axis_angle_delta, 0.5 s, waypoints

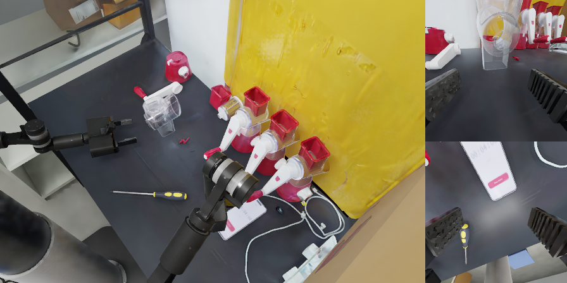R 449 -288 117, 0 -1 -100, -57 -82 1, 80. L 439 150 39, 91 -39 -14, -39 -92 3, 80. Camera 253 -499 947, 35 40 -85, 75 -66 1

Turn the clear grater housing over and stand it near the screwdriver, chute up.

right position: 0.0 0.0 0.0
left position: 1.0 -2.8 1.1; rotation: 0.16 0.09 0.98 12.2
